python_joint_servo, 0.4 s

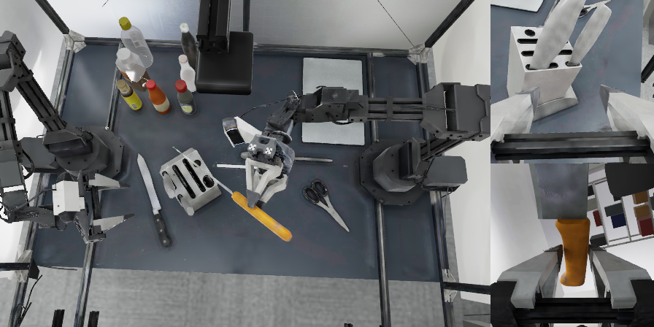R joints -4 0 8 98 73 8, -178 -38 438, -94 33 10, -19 -26 -95, 26. L joints -76 -26 40 62 86 -104, -162 247 277, 23 -83 -50, -97 -26 -2, 61. Camera -267 -27 1037, 26 1 -96, 5 -100 0
right.servo_j([-0.073, 0.007, 0.145, 1.708, 1.274, 0.135])
right.gripper.move(0.026)
left.servo_j([-1.334, -0.451, 0.690, 1.089, 1.498, -1.815])
left.gripper.move(0.061)

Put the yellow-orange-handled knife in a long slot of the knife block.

right.servo_j([-0.006, -0.020, 0.223, 1.908, 1.082, 0.273])
right.gripper.move(0.000)
left.gripper.move(0.062)
